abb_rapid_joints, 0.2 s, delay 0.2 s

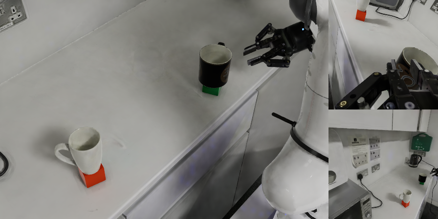R joints -20 11 -50 -128 57 74 10, 334 -251 152, 53 79 -30, 83 -42 37, 28. Camera -89 538 839, 47 -51 -72, -73 -68 0
MoveAbsJ [-20.3,10.7,-50.0,-128.3,56.7,74.4,10.2], vmax, fine, tool0;
g_MoveTo 27.6;

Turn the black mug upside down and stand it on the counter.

MoveAbsJ [-24.8,20.6,-49.4,-128.2,70.0,68.1,22.9], vmax, fine, tool0;
g_MoveTo 26.9;
